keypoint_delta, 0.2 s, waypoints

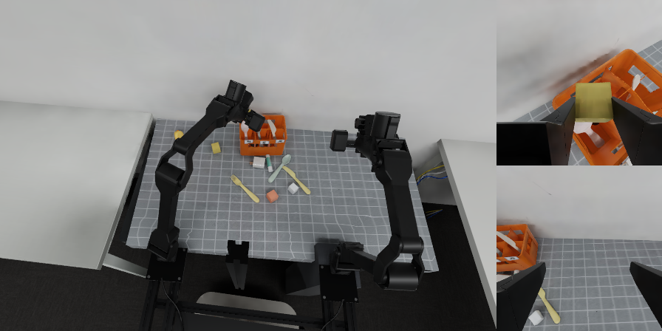R 359 677 482, 5 65 76, 100 -1 -5, 86. L 18 803 671, 40 72 57, 82 -1 -57, 31. Camera 1009, 2 88 48, 100 -2 0

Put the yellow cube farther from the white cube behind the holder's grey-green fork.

R500500500496499500504499500 L534506533522494473547492483
